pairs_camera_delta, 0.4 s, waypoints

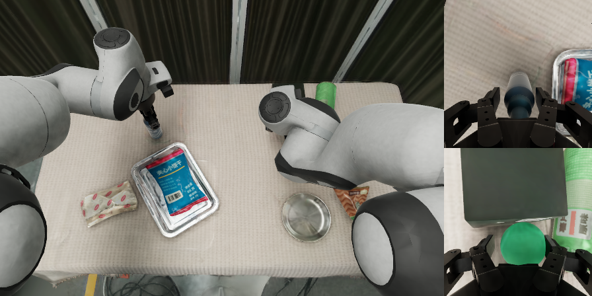R 221 -65 930, 34 7 94, 94 -9 -33, 64. L -211 -89 875, 0 38 92, 48 81 -34, 49. Camera 871, 0 -39 -92

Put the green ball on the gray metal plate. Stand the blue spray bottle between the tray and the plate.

R: position x=-3 y=+3 z=+1 rotation rx=-0.4 ry=-0.4 rz=+0.1 grip=-11 | L: position x=+0 y=+1 z=-2 rotation rx=-0.5 ry=+0.1 rz=+0.0 grip=-21
